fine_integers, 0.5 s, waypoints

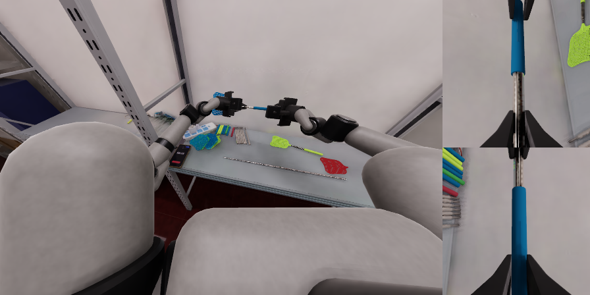R 557 -147 257, 82 48 -31, 40 -9 91, 11. L 594 -41 251, 27 -92 -28, -49 12 -86, 8. Base. Camera 64 62 530, 70 1 -72, 0 -100 -1
55651,-14697,25703,13842,17684,15095,1095,59411,-4075,25107,8816,-22687,18204,844,0,0,0

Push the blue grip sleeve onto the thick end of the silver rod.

55719,-14116,25603,11966,16816,15311,0,59259,-4851,25263,8803,-22657,18262,0,19,25,6
